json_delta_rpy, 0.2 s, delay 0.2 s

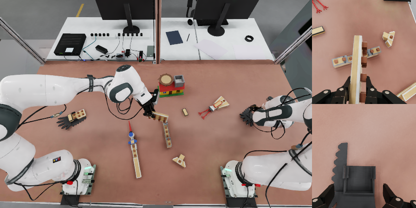R 401 -764 61, 18 -20 -96, -72 -69 1, 88. L 315 25 267, -28 -38 -88, -96 18 23, 28. Camera 1 -1 1046, 44 1 -90, 1 -100 -1

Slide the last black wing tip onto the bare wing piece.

{"right": {"position": {"x": 0.4, "y": -0.1, "z": 0.3}, "rotation": {"roll": 0.0, "pitch": -0.3, "yaw": 0.0}}, "left": {"grip": 0.00}}
